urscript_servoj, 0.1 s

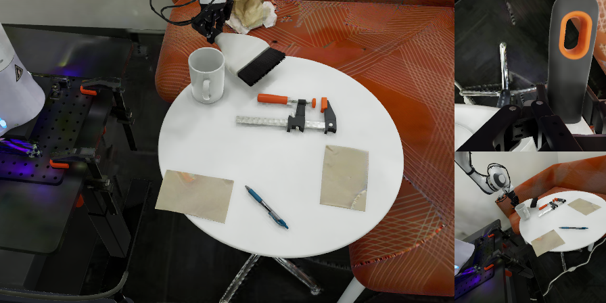R joints 35 41 7 -121 -18 163 91, 403 380 51, 2 0 -100, 58 81 1, 36. Camera 557 -610 931, -7 56 -82, 99 12 0
servoj([0.6056, 0.7186, 0.1169, -2.1175, -0.3117, 2.8463, 1.5921])
rq_move(152)

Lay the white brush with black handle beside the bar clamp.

servoj([0.5775, 0.6893, 0.1478, -2.1331, -0.2909, 2.8156, 1.5764])
rq_move(254)
